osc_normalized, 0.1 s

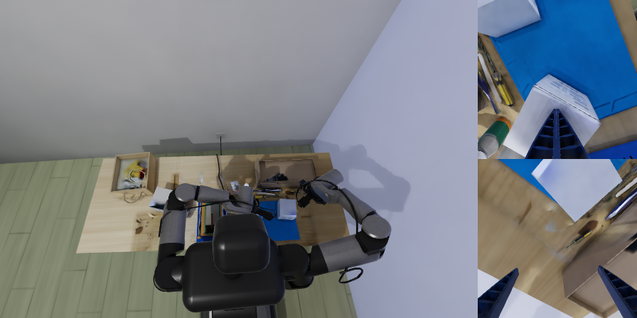R 325 -427 181, 7 -5 -100, 77 64 3, 101. L 264 -120 115, 1 -24 -97, -90 42 -11, 0. Camera 21 -26 1299, 44 -2 -90, -7 -100 -1

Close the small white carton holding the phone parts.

[0.000, 0.000, 0.000, 0.000, 0.000, 0.000, -1.00, 0.000, 0.000, 0.000, 0.000, 0.000, 0.000, 0.99]
